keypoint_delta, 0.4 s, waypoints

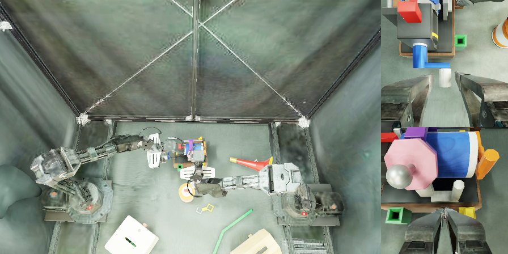R 33 1176 390, -4 75 65, 100 3 4, 0. L -114 1139 417, 42 91 2, 4 1 -100, 30. Camera 1245, 1 89 45, 100 -1 0

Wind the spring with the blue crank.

R500510500506503498506502498 L500502500498500495498500504
